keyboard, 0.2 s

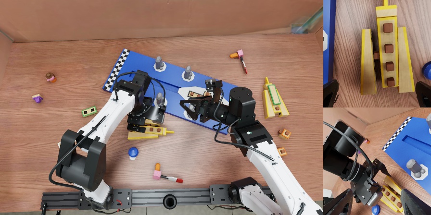R 85 654 268, -80 37 47, 58 68 46, 57. L -74 810 257, 14 99 -5, -20 -2 -98, 93. Camera 909, 0 93 36, 100 0 0

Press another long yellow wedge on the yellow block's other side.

L> d11 f9 s11 q1 j3
